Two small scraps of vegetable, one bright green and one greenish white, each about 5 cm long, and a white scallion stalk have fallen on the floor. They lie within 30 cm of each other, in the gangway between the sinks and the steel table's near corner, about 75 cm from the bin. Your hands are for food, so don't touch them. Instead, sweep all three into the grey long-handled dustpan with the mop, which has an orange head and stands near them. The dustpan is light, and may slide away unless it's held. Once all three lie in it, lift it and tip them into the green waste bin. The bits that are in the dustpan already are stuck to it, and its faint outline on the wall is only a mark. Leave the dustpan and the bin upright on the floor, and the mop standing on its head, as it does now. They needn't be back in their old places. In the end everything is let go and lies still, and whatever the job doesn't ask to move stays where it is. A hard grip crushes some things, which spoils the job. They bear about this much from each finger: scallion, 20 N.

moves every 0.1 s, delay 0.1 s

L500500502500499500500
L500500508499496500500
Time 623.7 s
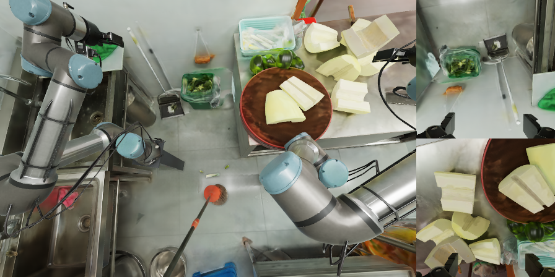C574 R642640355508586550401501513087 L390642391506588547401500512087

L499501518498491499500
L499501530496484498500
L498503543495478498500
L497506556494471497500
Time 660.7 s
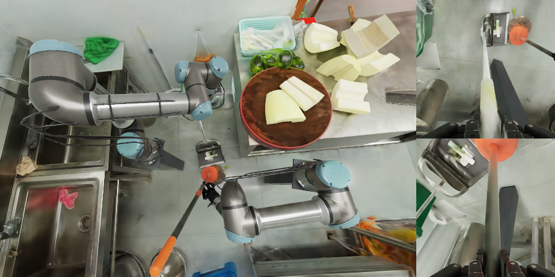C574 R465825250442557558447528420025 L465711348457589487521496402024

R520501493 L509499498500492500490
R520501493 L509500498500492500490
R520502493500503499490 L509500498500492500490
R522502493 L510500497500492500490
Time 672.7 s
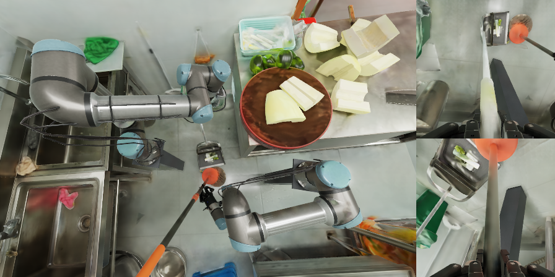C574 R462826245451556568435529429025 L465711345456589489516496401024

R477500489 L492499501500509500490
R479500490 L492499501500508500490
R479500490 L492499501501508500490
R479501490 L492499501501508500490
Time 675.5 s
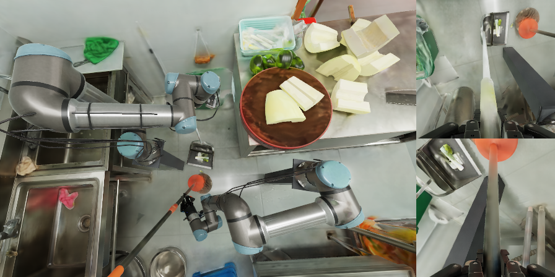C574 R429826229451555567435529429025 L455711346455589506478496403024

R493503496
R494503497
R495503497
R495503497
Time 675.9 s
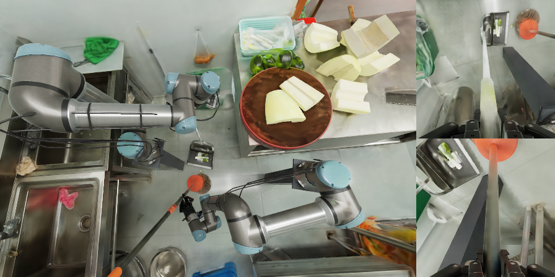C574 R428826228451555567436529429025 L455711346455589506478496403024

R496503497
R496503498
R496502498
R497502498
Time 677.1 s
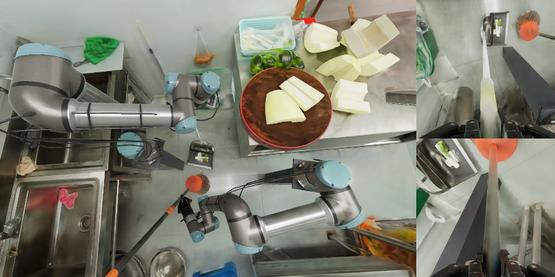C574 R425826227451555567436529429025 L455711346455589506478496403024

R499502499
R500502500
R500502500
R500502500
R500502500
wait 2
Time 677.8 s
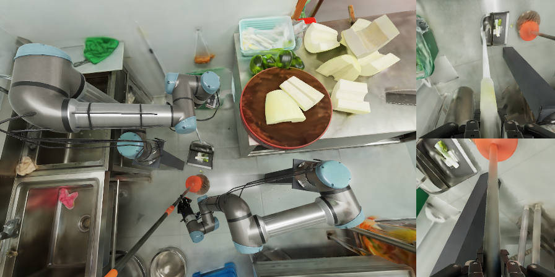C574 R424827227451555567436529429025 L455711346455589506478496403024

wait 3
R501505499 L501506498
R501510499 L501512496
R501515498 L501517495
R501518497 L500521493501500500490
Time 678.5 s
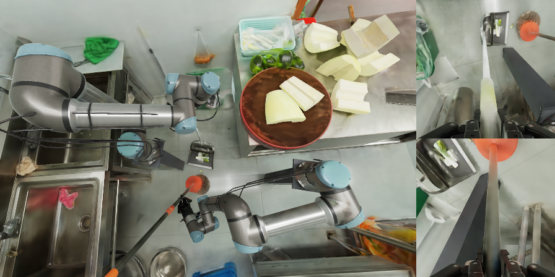C574 R424828227451555567436529429025 L456712346456589506478496403024

R501519497 L501523493
R501519502 L501521495
R501519507 L500519496
R501514513 L500514498
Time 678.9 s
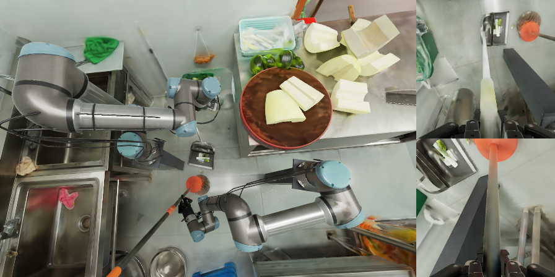C574 R425832226451556567436529429025 L456717344456589507478496403024

R501509519 L499510499
R500505522 L499507499
R501502524 L499505499
R501502520 L499504499
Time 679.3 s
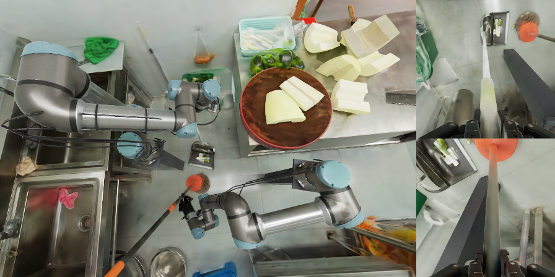C574 R425835230451555567436529429025 L456719344456589507478497403024

R502501521 L499503500
R501501521 L499502500
R501501523
R501500525
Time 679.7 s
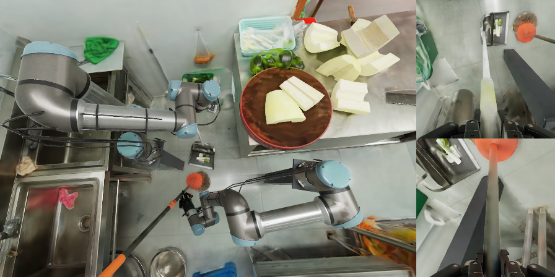C574 R425835235451556567436529429025 L456720344456589507478497403024

R501500521
R501499521
R501498521
R501497519
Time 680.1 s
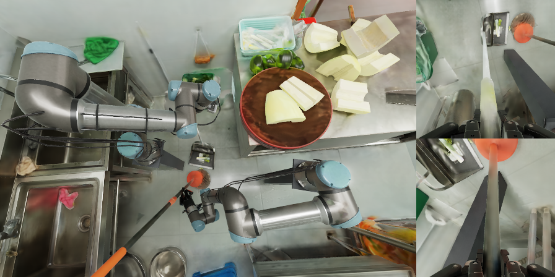C574 R425836240451556567436529429025 L456720344456589507478497403024

R500496520
R499495521
R499494523
R499495519
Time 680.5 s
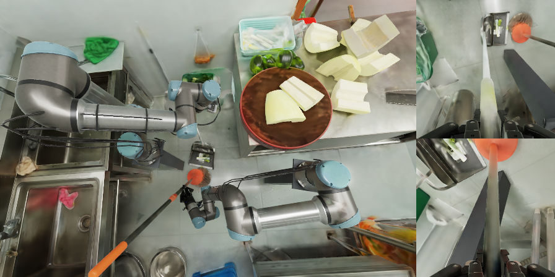C574 R426836244451556567436529429025 L456720344456589507478497403024

R499495520
R499496521
R499496522
R499496524
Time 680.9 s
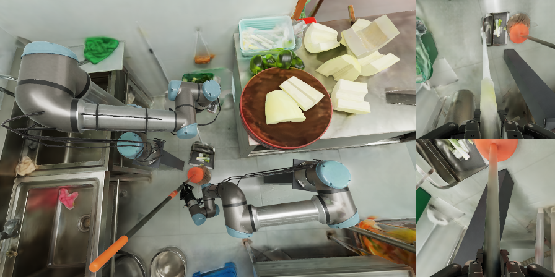C574 R426836249451556567436529429025 L456720344456589507478497403024

R499496525
R499496519
R499496520
R499496520
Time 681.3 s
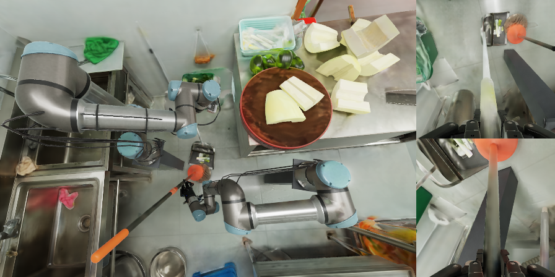C574 R426835255451556567436529429025 L456720344456589507478497403024

R499496522
R499496524
R499496525
R498493514
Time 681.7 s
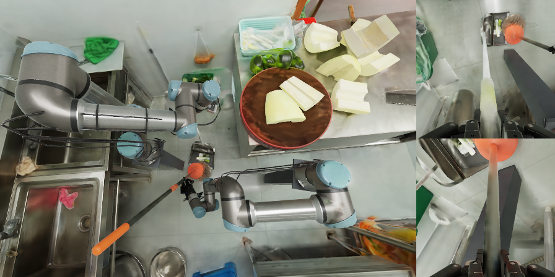C574 R426835259451556567436529429025 L456720344456589507478497403024

R498490503
R498487493
R497485486
R498484482
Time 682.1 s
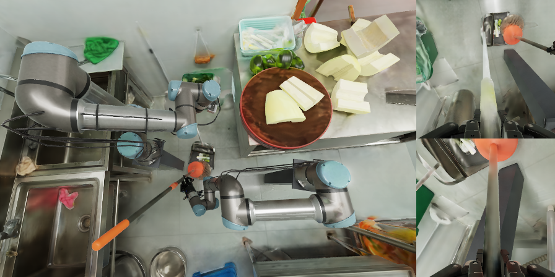C574 R426834261451556567436529429025 L456720344456589507478497403024

R498484480
R498485482
R499486481 L499495500
R501487480 L499489501
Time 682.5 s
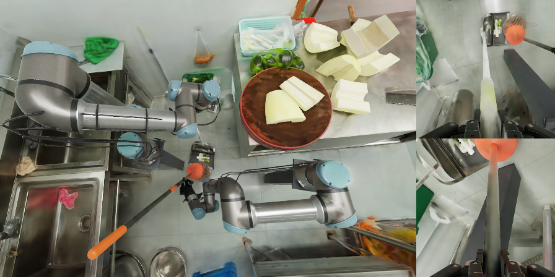C574 R426831257451556567436529429025 L456720344456589507478497403024

R502487479 L499483502
R503487478 L500478503
R503487478 L501476504
R503487477 L501475504
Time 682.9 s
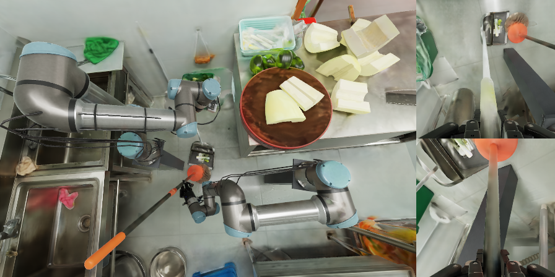C574 R426829252451556567436529429025 L456717344455589507478496403024

R503489480 L501478504
R505491481 L501483503
R508494481 L500489502
R510495481 L500493501
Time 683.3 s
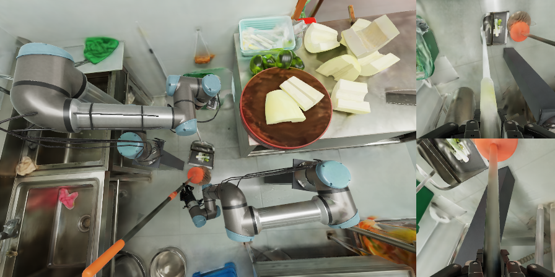C574 R428827247451556567436529429025 L456712345455589507478496403024

R512496480 L500496501
R512497480 L500497501
R513497480 L500498501
R511497482
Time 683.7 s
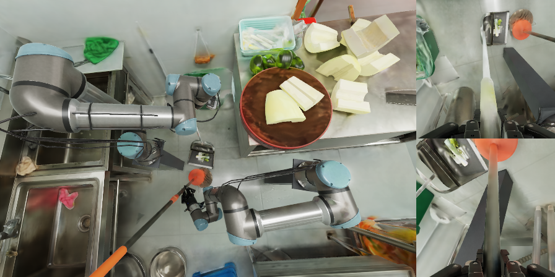C574 R431827242451556567436529429025 L456711345455589507478496403024

R512498482
R512498482
R513499482
R514499481
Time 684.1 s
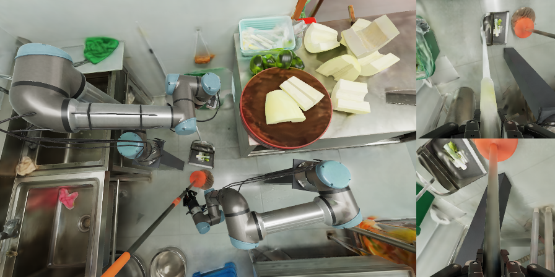C574 R434827238451556567436529429025 L456711345456589507478497403024

R514499481
R513499482
R512499483
R509498487
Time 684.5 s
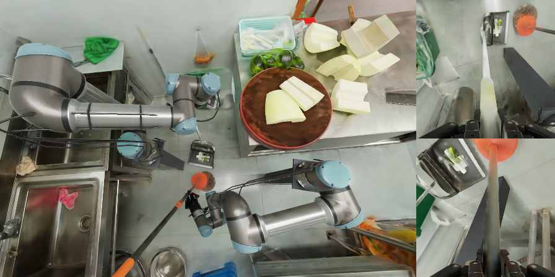C574 R437828234451556567436529429025 L456711345456589507478497403024

R508498488
R508498489
R508498490
R507498490
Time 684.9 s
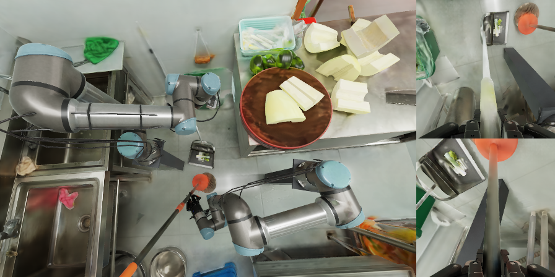C574 R440828231451556567436529429025 L456711345456589507478497403024

R507498490
R506498491
R505498492
R505497492
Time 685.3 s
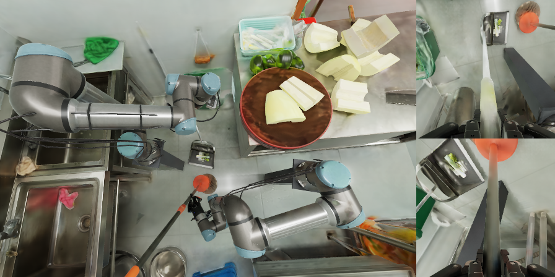C574 R442828229451556567436529429025 L456711346456589507478497403024

R504497493
R504497494
R503497494
R503497495
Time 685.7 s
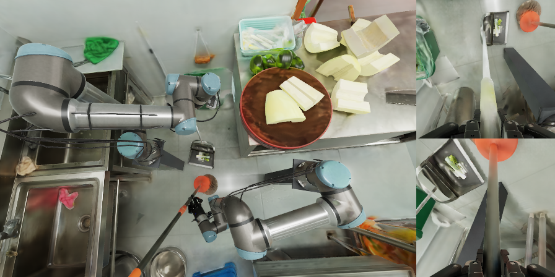C574 R443829227451556567436529429025 L456711346456589507478497403024

R502497495
R502497496
R502497496
R502497496
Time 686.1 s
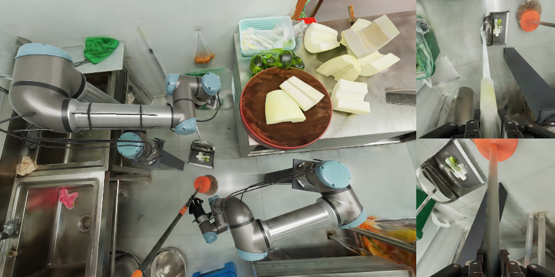C574 R444829226451556567436529429025 L456711345456589507478497403024

R502497496
R502497496
R501497497
R501497497
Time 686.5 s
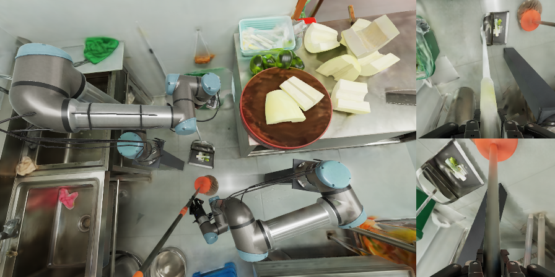C574 R445829225451556567436529429025 L456711345456589507478497403024

R501498497
R501498497
R502498496
R501497497
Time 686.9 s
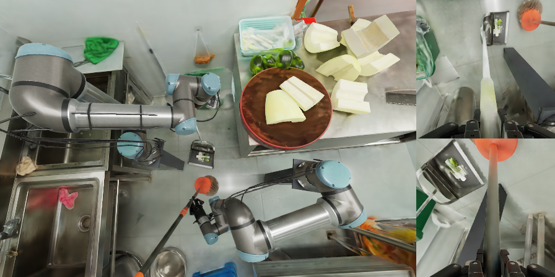C574 R445829224451556567436529429025 L456711345456589507478497403024

R501497498
R500497499
R499497499
R499497500
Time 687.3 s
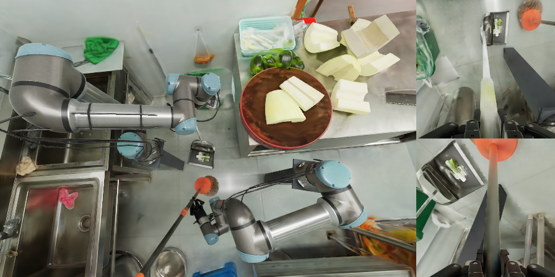C574 R446829224451556567436529429025 L456711345456589507478497403024

R499497500
R499497500
R499497500
hold
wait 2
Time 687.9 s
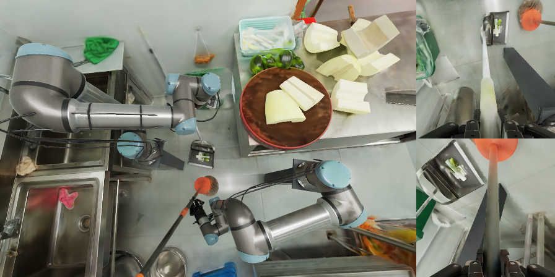C574 R446828224451555567436529429025 L456711345456589507478497403024

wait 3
R501505500 L504496503499504500490
R501509500 L508492506499509501490
R500513500 L512489509500513501490
R501515500 L512489510500514501490
R501518500 L513487510500516500490
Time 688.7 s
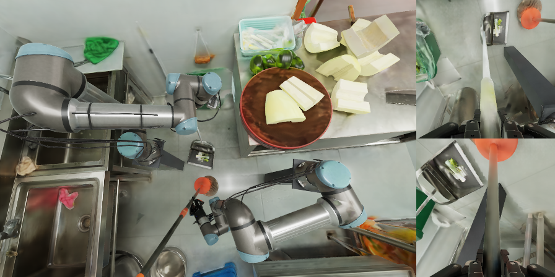C574 R445829224450555567436529429025 L457709347456589509472496404024

R501519500 L514486510500517500490
R502520500 L515485510500518500490
R502517500 L513487508500515500490
R502515500 L514486508500516500490
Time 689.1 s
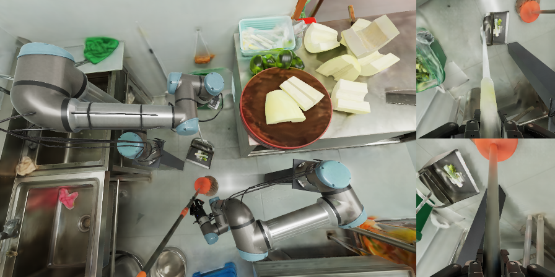C574 R445833224450555567436529429025 L460707349457589515460496409024

R502513500 L514485508500517500490
R501511500 L515484509500519500490
R501509501 L512486507500516500490
R501508501 L513485508500517500490
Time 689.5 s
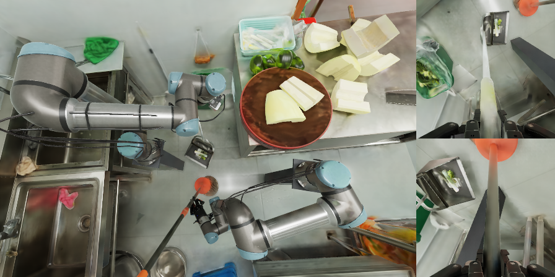C574 R445835224450555567436529429025 L464703351459589521447496415024

R502507501 L513485508500517500490
R502506501 L514483509500519499490
R502505501 L511486507500515499490
R501504501500500500540 L511485507500517499490
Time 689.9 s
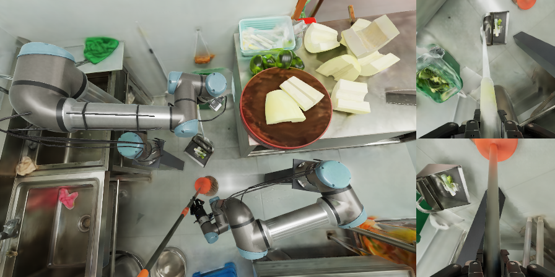C574 R445836224450555567436529429025 L466700353462589526436495423024

R501503500500500500540 L512484506500518499490
R501502500500500500540 L511484506501519500490
R501501500500500500540 L512482506501521500490
R501502500499500499540 L513481506501522500490
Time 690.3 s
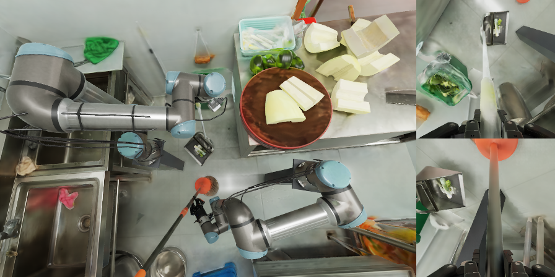C574 R445837224450555567436529429041 L469696354467589531425496434024

R501501500499500499526 L512481505500521500490
R501501500499500499511 L511480505500523499490
R500500500500500500510 L510479504500525499490
R499498500 L508481503500522499490
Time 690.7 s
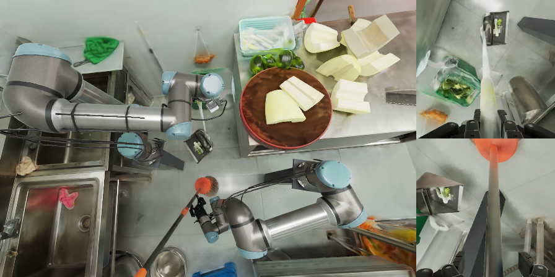C574 R446838224451556567436529429074 L472692356473589537415496448024

R501494496 L506481502500523500490
R504490492 L505481501500523500490
R505490490 L505483501500521500490
R508489487 L503482499500522500490
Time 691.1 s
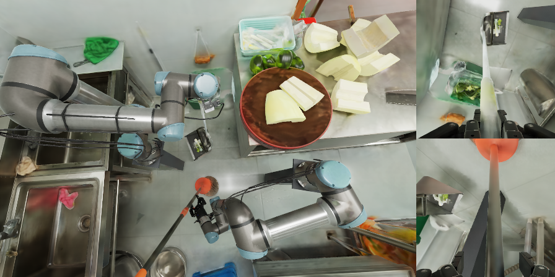C574 R446837223451556567436529429075 L473687356481589541406496466024

R509488485 L502481498500523500490
R509489487 L501483498500521500490
R510488486 L499481497501522500490
R510488485 L498481496501523500490
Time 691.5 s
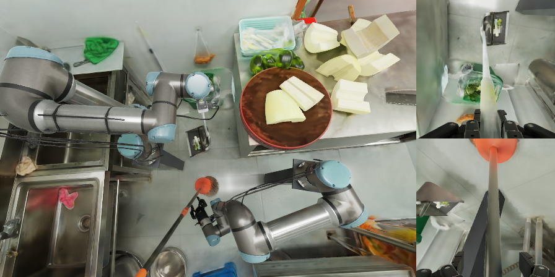C574 R448834220451556567436529429075 L474683356489589544401496483024

R509489486 L497483496501521500490
R509489486 L496482494500522500490
R510489486 L495482493500522499490
R509489486 L495483492500521499490
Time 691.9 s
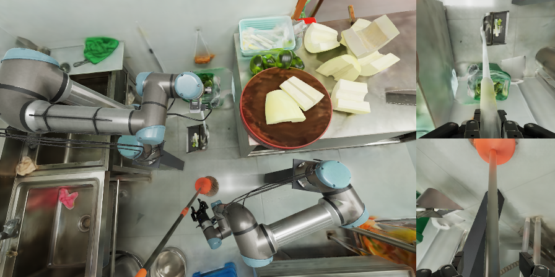C574 R451832217451556567436529429075 L473679355497589545400496502024

R510489486 L493482492500521499490
R510489486 L492482491500521500490
R509489486 L490482491500521500490
R509489486 L489482490500521500490
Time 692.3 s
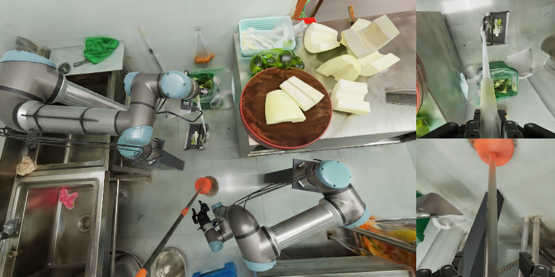C574 R453829214451556567436529429075 L472675352505589545402496519024

R509489486 L489483489500521500490
R509490487 L488483488500521500490
R508491489 L491487490500517500490
R507492489 L490487489501517500490
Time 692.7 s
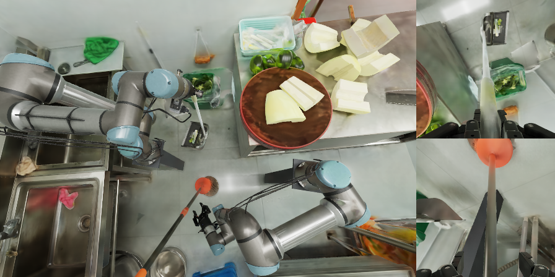C574 R455826211451556567436529429075 L469670350513589543407496536024

R507492489 L489487489501517500490
R507491489 L487486489501517500490
R507492490 L488488490500516500490
R505494492 L487487489500516500490
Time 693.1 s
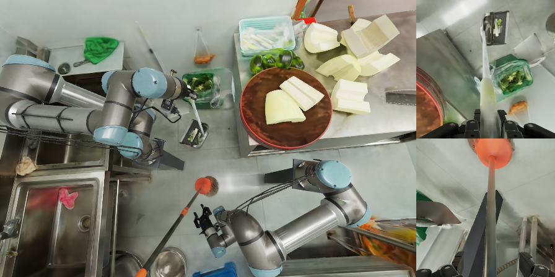C574 R457825209451556567436529429075 L467667347519589541413496549024

R504496494 L487487489500516500490
R502497496 L487487488500517500490
R501498498 L487487489500516500490
L487488489500515500490
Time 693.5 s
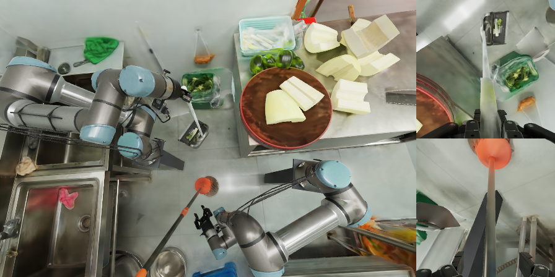C574 R458823207451556567436529429075 L464664344524589538420496560024

L488489489500514500490
L489489489500513500490
L490489490500512500490
L491490491500511500490
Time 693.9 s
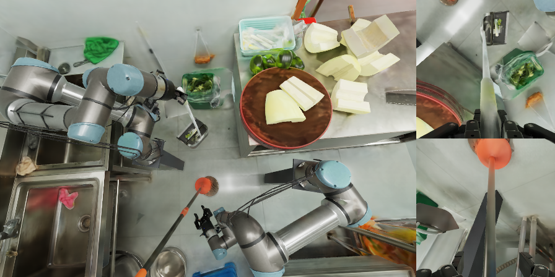C574 R458823207451556567436529429075 L461661342528589535428496569024

L492491492500510499490
L493492493500508499490
L494493494500507499490
L494494495500506500490
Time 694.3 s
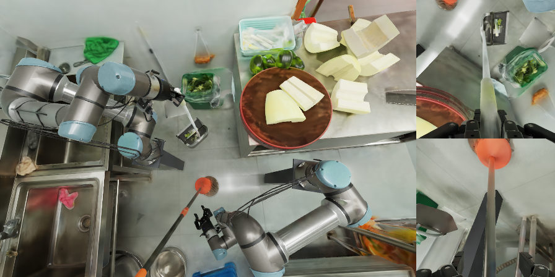C574 R458823207450555567436529429075 L459659340531589533434496575024

L494494496500506500490
L494494496500506500490
L495494496500505500490
L495495497500505500490
